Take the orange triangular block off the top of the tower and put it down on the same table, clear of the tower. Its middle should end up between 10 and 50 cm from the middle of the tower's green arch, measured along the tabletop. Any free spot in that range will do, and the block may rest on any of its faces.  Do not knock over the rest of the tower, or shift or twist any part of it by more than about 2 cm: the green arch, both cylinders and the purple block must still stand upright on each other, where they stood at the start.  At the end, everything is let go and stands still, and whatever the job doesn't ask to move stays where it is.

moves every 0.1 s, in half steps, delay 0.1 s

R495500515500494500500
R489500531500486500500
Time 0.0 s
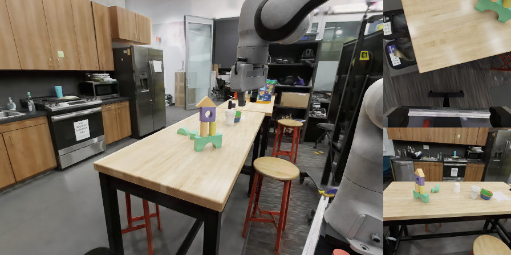C517 R547524396502600500562498578079e636436326

R482500560500480500500
R476502583499476498500
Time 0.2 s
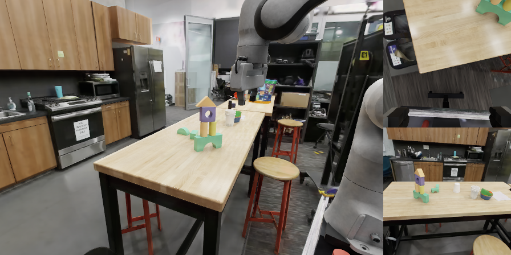C517 R546523398501600501560499580079e636436326

R475508586498478497500
R470512596498478494500
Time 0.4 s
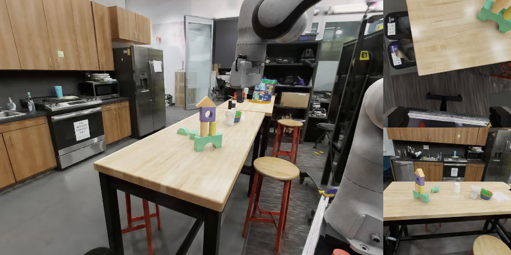C517 R545522402499600501555500583079e634435329

R469514602498478494500
R466514608500478493500
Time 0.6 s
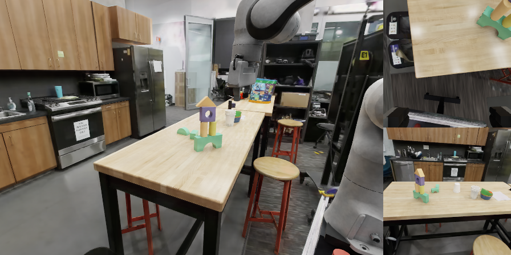C517 R543521408499600500551500586079e630433333

R465512611500478493500
R466512613500478493500
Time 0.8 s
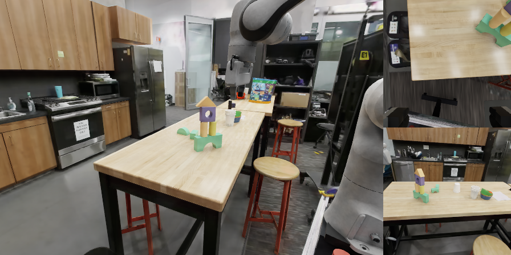C517 R541521415499600500546500589079e625431337

R465512611501478494500
R466512613501476494500
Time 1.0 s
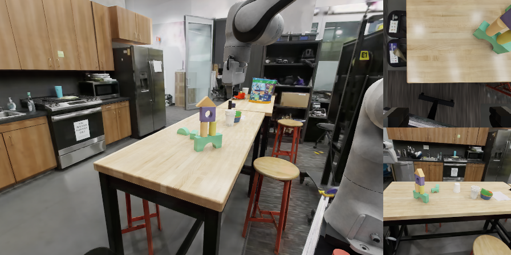C517 R539521422499600500542500591079e620430342

R466512613501476494500
R465512611499476496500
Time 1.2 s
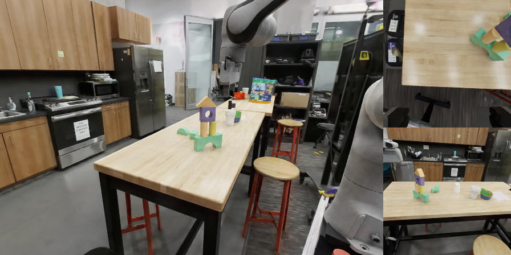C517 R537521429499600500537500593079e615430347

R465512611499478496500
R464512610498478497500
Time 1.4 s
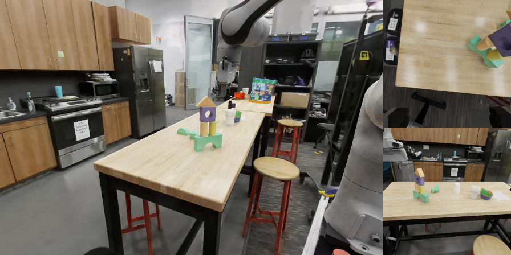C517 R535521437500600501531499595079e610430351

R463512608498478497500
R462512606496478498500
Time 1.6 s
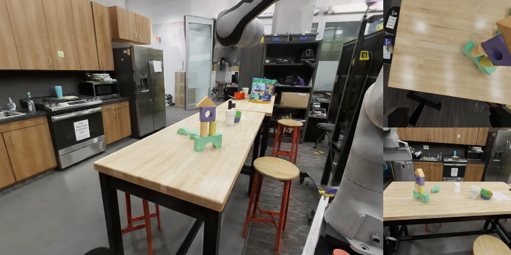C517 R532521446500600502524498597079e604431357

R462510606495478496500
R463510603493478497500
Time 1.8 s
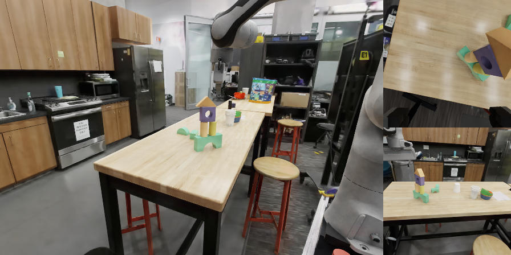C517 R531521452500600503520497598079e601432360

R461510605493478497500
R462510606494476499500
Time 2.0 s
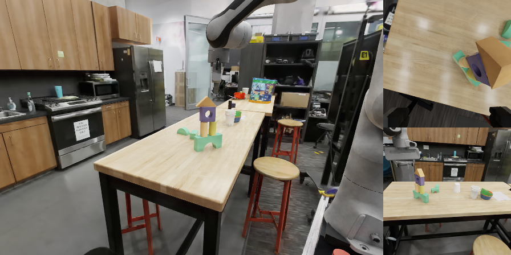C517 R529521459500600502515498599079e596434365

R466512594494480499500
R469512585494478499500
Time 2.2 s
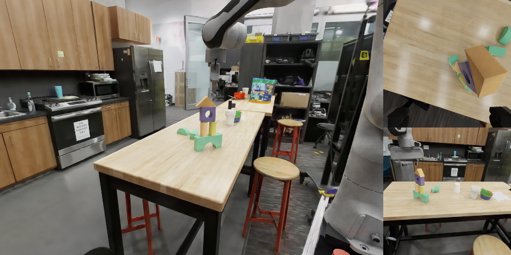C517 R526521466500600502509498600079e592436369

R473510572494480499500
R476508561494480499500
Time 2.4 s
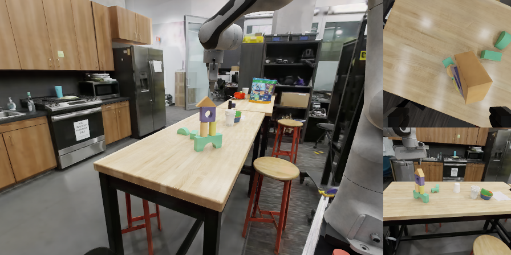C517 R525521472500600502504498600079e589438373

R480508546494486499500
R480508539494486499500
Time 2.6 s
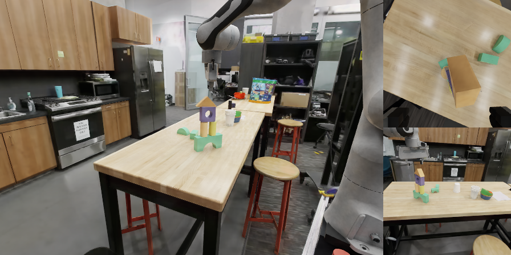C517 R524521476500600502500498600079e586440376

R483510533496484501500
R484510530496484501500
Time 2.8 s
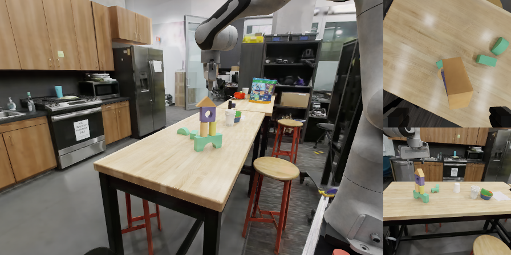C517 R522521479501600502495498600079e585442378

R487510528494486502500
R488510525494488502500
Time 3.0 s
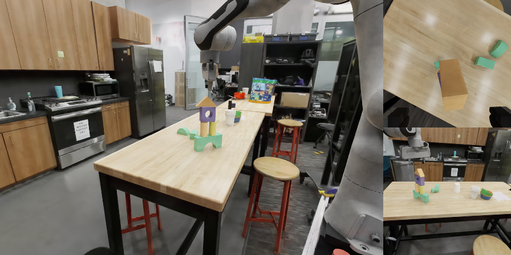C517 R522521480501600502493498600079e584443379

R488508525494486502500
R488510525494482502500
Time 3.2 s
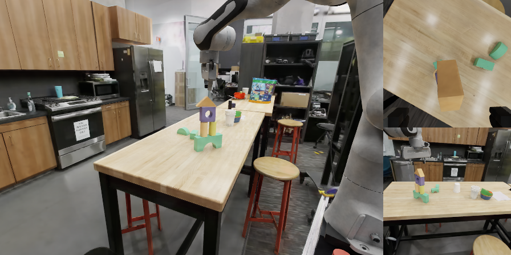C517 R522521482500600502490498599079e583444381

R489510519494484502500
R490510514496490501500
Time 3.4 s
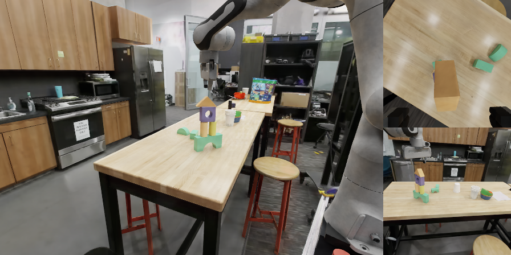C517 R521521483500600502485498599079e583444382

R491510508496494501500
R492510505496496501500
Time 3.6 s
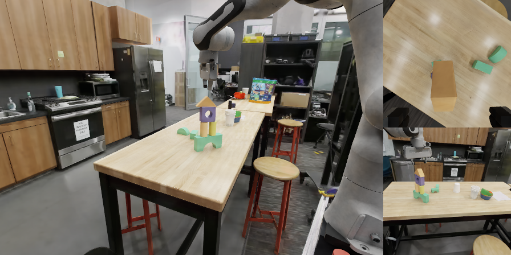C517 R521521484500600502484498599079e582445382

R493510504
R493510504
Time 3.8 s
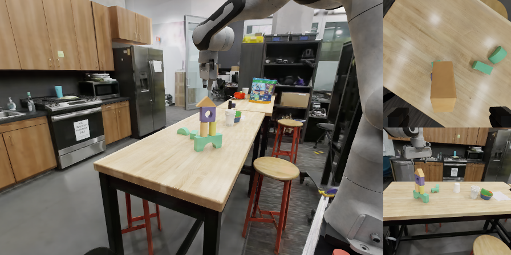C517 R521521484500600502483498599079e582445382

R494508506
R496506505
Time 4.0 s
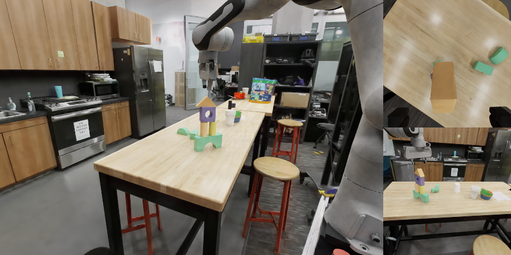C517 R520521484500600501483499598079e582445383

R498504504
hold
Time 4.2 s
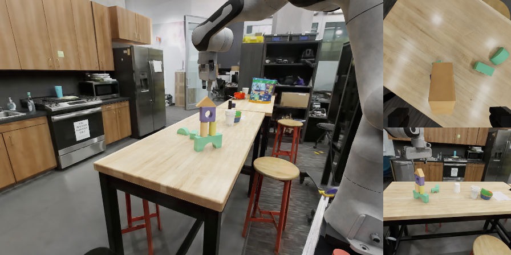C517 R520522484500600500482500598079e581446384

hold
R501498497
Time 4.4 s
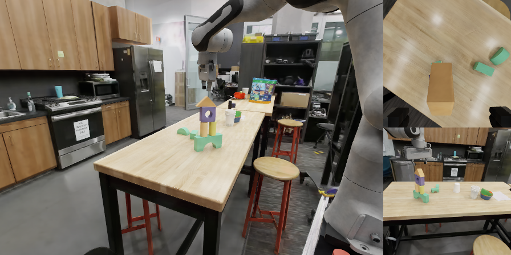C517 R520522485500600500482500598079e581446384

R501498497
R502498496
R502498496
R502498496
R502498496
R502498496
R503510491
R503522483
R504540481
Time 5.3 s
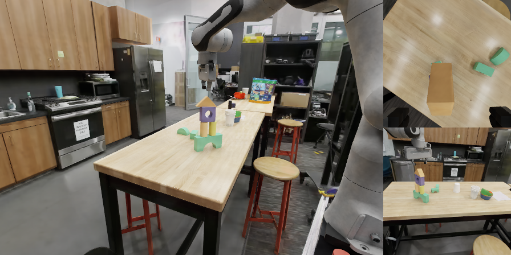C517 R520522485500600500482500598079e581446384

R503554479500498500500
R502546484
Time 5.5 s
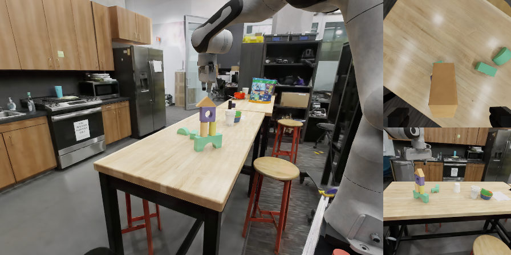C517 R520525483501600499482501598079e581446384

R502546489
R501542494
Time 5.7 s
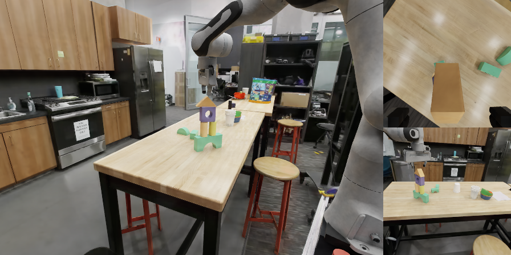C517 R520528482501600498482502598079e581446384

R502538499
R500538500
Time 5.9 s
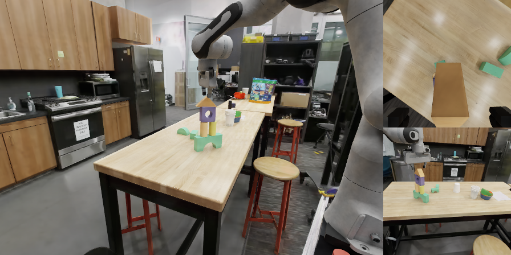C517 R520530482501600498482502598079e581447384

R498536501
R498534501
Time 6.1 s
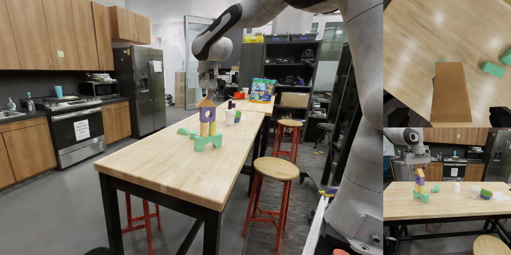C517 R521532482501600498482502598079e581447384

R498528501
R498526501
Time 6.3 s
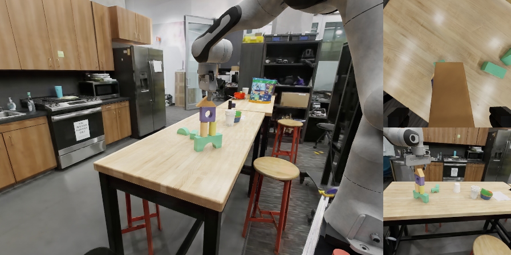C517 R521534482501600498482502598079e580447385

R498526501
R498524501
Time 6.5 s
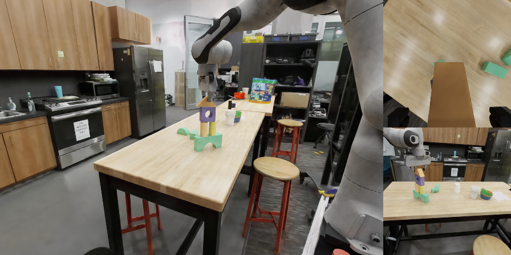C517 R521535482501600498482502598079e580447385

R498524501
R498522501
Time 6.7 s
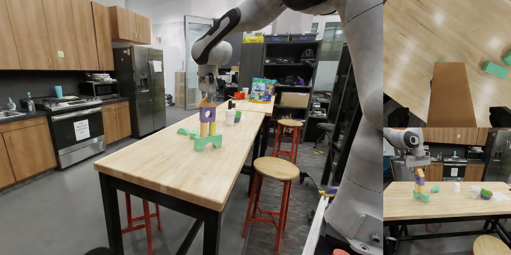C517 R520536482501600498482502598079e580448385

R498518501504500502495
R498514501504500502495
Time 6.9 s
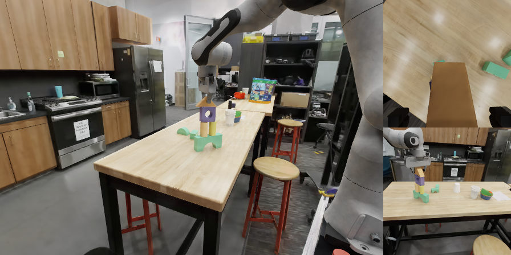C517 R520537482501600498482502598077e580448385

R498512501504500502495
R498512501502500503495
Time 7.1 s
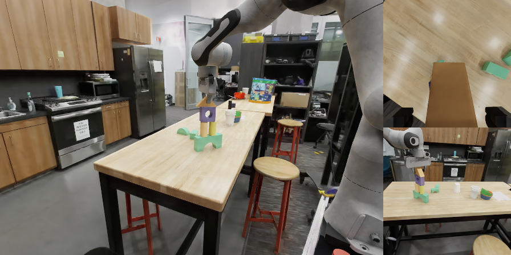C517 R520537482501600499482502598071e580448385

R498512501501500502495
R500510500501498502495
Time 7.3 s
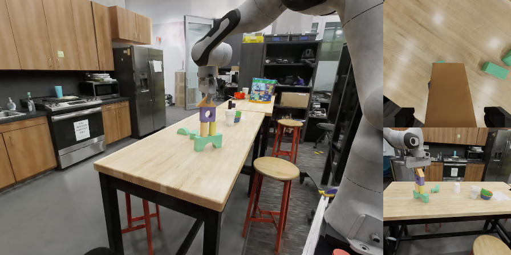C517 R520537482500600499482501598065e580448385

R500508500503498501495
R500504500501500502495
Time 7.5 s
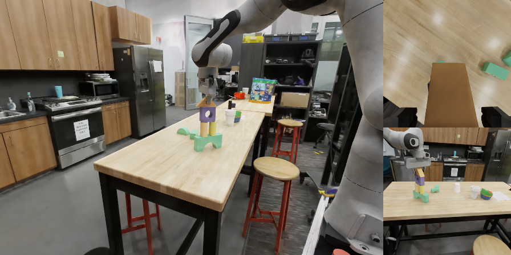C517 R520538482500600499481501598061e580448385

R500500500500500500495
R500498500500500500495
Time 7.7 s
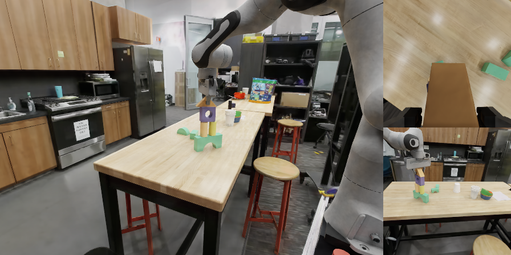C517 R520539482500600500481500598054e580448385

R500498500500500500495
R500498500500500500495
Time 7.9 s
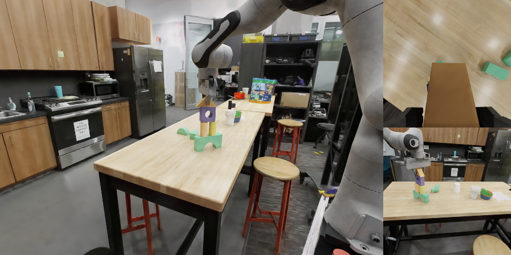C517 R520539482500600500481500598048e580448385

R500498500500500500495
R500498500500500500495
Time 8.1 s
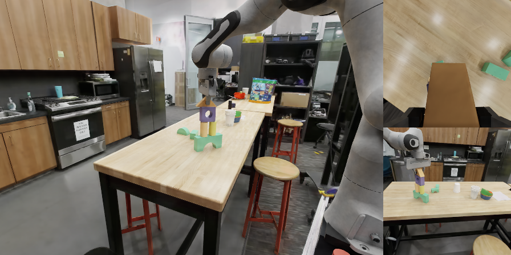C517 R520539482500600500481500598044e580448385

R500498500500500500495
R500498500500500500495
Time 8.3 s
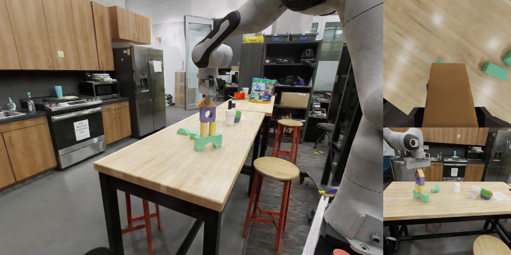C517 R520539482500600500481500598038e580448385

R500498500500500500495
R500498500500500500495
